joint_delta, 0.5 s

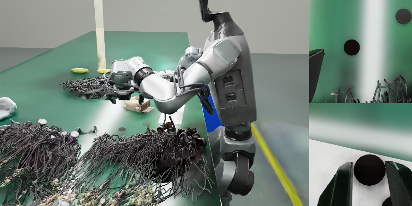R joints -1 -49 -13 -20 28 70 30, 203 -291 17, 40 11 -91, 24 -97 -1, 25. L joints -60 50 -32 -10 -12 55 -71, 295 62 117, 7 -61 -79, -99 -12 0, 82. Camera 32 901 468, 19 -91 -37, -98 -20 0

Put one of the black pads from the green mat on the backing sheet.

R494504509509494498497495
